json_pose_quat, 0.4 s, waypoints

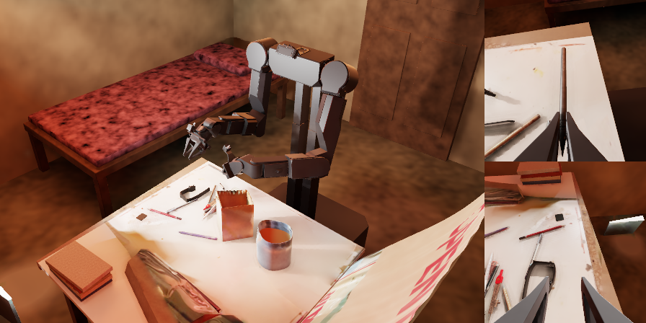R 474 -219 159, 86 -4 -51, -6 -100 -3, 34. L 364 -110 66, -2 -76 -65, -99 9 -7, 7. Camera 1543 1059 1255, -61 -55 -56, -67 74 0
{"right": {"position": [0.474, -0.219, 0.159], "rotation": [0.002, 0.868, -0.032, 0.495], "gripper": 0.034}, "left": {"position": [0.364, -0.110, 0.066], "rotation": [0.288, 0.601, -0.680, 0.307], "gripper": 0.007}}

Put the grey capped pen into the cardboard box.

{"right": {"position": [0.560, -0.164, 0.093], "rotation": [0.011, 0.952, -0.072, 0.298], "gripper": 0.024}, "left": {"position": [0.426, -0.033, 0.163], "rotation": [0.164, 0.465, -0.833, 0.252], "gripper": 0.000}}
